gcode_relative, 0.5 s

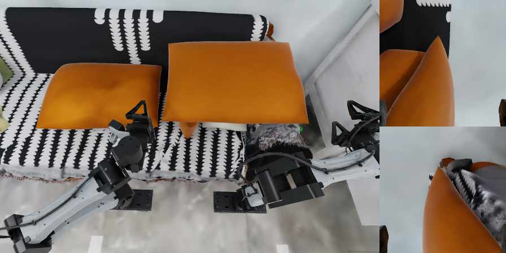R 236 -512 319, 98 3 -19, -18 -13 -97, 98. L 245 133 279, 100 -5 -8, 8 3 100, 97. Camera -93 -15 849, 46 -1 -89, 2 -100 2

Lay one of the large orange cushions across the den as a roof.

T1 G91 G1 X-0.4 Y0.4 Z-0.6 A0.1 B0.1 C0.1 S98.2
T2 G91 G1 X0.3 Y0.0 Z-0.3 A0.1 B-0.1 C-0.2 S98.2
